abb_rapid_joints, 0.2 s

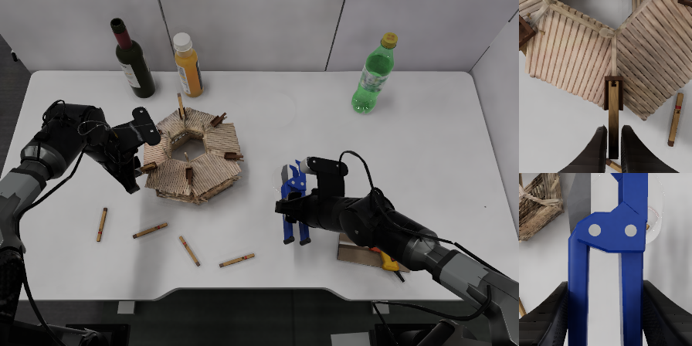R joints 39 84 -44 11 25 32, 257 -79 137, 38 40 -83, 6 -91 -42, 46. L joints -8 93 -67 -3 58 53, 329 246 142, 12 -7 -99, -87 -49 -7, 10. Camera -5 -8 859, 42 0 -91, 1 -100 0
T_ROB_R: MoveAbsJ [39.1,84.2,-44.4,11.2,24.8,31.5], vmax, fine, tool0;
T_ROB_R: g_MoveTo 46.2;
T_ROB_L: MoveAbsJ [-7.6,92.9,-67.1,-3.4,58.5,52.9], vmax, fine, tool0;
T_ROB_L: g_MoveTo 9.8;

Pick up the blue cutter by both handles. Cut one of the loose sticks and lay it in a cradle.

T_ROB_R: MoveAbsJ [36.3,84.2,-44.8,19.3,27.1,22.5], vmax, fine, tool0;
T_ROB_R: g_MoveTo 45.7;
T_ROB_L: MoveAbsJ [-7.6,92.8,-67.2,-3.4,58.7,52.8], vmax, fine, tool0;
T_ROB_L: g_MoveTo 21.0;
